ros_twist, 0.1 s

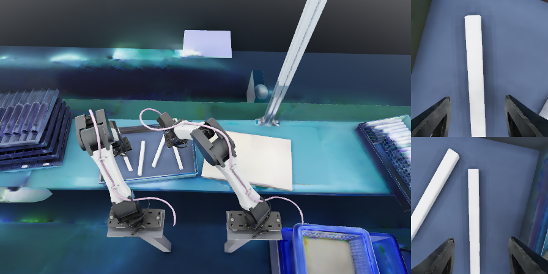R 391 114 125, 34 12 -93, 33 -94 0, 47. L 367 397 63, 30 17 -94, 49 -87 0, 47. Camera -182 -28 1141, 51 0 -86, 2 -100 2

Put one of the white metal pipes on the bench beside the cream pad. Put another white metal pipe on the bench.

right_twist: {linear: {x: 0.002, y: 0.011, z: -0.077}, angular: {x: -0.02, y: 0.02, z: 0.00}}
right_gripper: {position: 0.046}
left_twist: {linear: {x: 0.000, y: 0.000, z: 0.000}, angular: {x: -0.01, y: 0.02, z: 0.01}}
left_gripper: {position: 0.046}
